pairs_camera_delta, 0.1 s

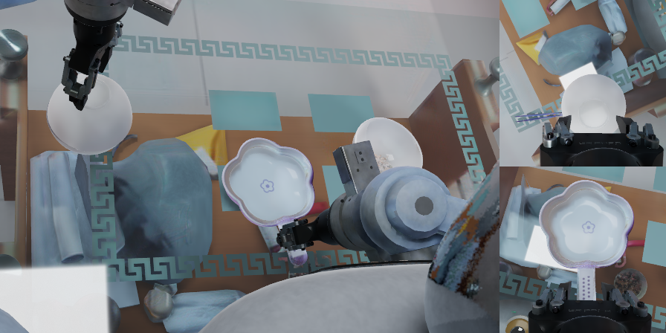R 65 104 954, -34 20 92, 91 -18 38, 45. L -216 -107 870, -25 43 87, -29 82 -49, 67. Camera 878, 27 -44 -85

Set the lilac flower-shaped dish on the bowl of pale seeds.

R: position x=-2 y=+1 z=+6 rotation rx=+0.1 ry=+0.0 rz=-0.1 grip=+1 | L: position x=+1 y=+0 z=+0 rotation rx=-0.1 ry=+0.1 rz=+0.0 grip=+1
